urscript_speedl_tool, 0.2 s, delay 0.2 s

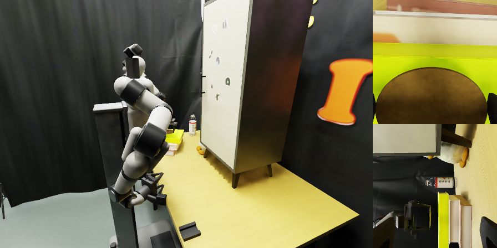R -117 542 710, 59 0 81, 0 100 0, 66. L -137 506 1231, -1 100 -3, -99 -1 12, 86. Camera 672, 0 34 94, 100 0 0

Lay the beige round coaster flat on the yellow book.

speedl(in_tool([0.000, 0.000, 0.000, 0.00, 0.00, 0.00]), a=5) # right
rq_move(68) # right
speedl(in_tool([-0.106, 0.072, 0.013, -0.03, -0.03, 0.41]), a=5) # left
rq_move(20) # left
